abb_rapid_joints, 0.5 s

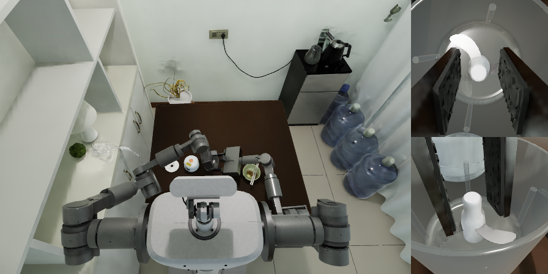R joints 120 -88 -95 -60 69 79 -84, 489 -36 39, 15 90 -41, 98 -17 -1, 88. L joints -127 -107 152 -73 -29 90 12, 489 -33 48, 5 -25 -97, -99 -17 0, 26. Camera -175 -11 1306, 56 1 -83, -1 -100 -2
T_ROB_R: MoveAbsJ [120.4,-88.3,-94.8,-60.2,68.9,78.5,-83.6], vmax, fine, tool0;
T_ROB_R: g_MoveTo 88.5;
T_ROB_L: MoveAbsJ [-126.9,-107.2,152.5,-73.2,-29.0,89.6,12.3], vmax, fine, tool0;
T_ROB_L: g_MoveTo 26.4;

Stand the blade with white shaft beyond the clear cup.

T_ROB_R: MoveAbsJ [120.5,-88.1,-94.6,-60.2,69.0,78.5,-83.6], vmax, fine, tool0;
T_ROB_R: g_MoveTo 81.8;
T_ROB_L: MoveAbsJ [-126.9,-107.2,152.5,-73.1,-28.9,89.6,12.3], vmax, fine, tool0;
T_ROB_L: g_MoveTo 7.9;
